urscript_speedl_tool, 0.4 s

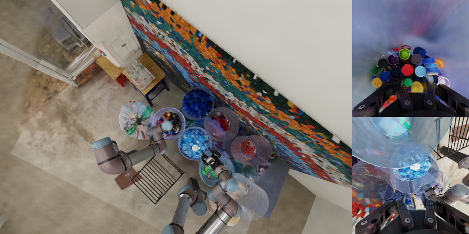R 217 1182 -140, -36 71 60, -92 -15 -37, 52. L -65 1494 44, 1 100 1, -45 1 -89, 62. Camera 1569, 0 100 9, 100 0 0

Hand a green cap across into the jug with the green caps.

speedl(in_tool([-0.030, 0.023, 0.045, -0.15, -0.05, -0.13]), a=5) # right
rq_move(106) # right
speedl(in_tool([0.001, 0.000, -0.002, 0.00, 0.00, -0.05]), a=5) # left
rq_move(193) # left
